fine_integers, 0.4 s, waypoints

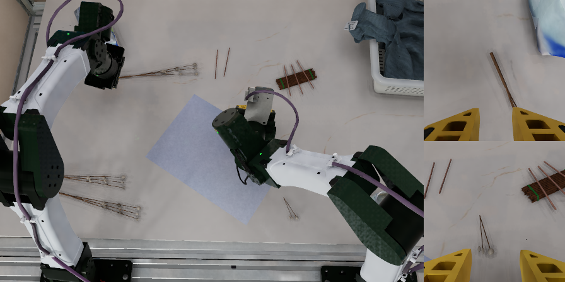R 381 -65 58, 84 -11 -53, -14 -99 -1, 36. L 467 282 84, 35 9 -93, 91 -26 32, 22. Camera 0 -4 856, 35 5 -93, 3 -100 -4
38069,-6513,5831,26932,-1983,14882,3637,46736,28235,8448,23283,18131,5067,2196

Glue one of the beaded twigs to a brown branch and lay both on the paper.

37977,-6617,5718,26804,-2017,14819,3624,48235,28446,6821,20179,21743,1139,2074
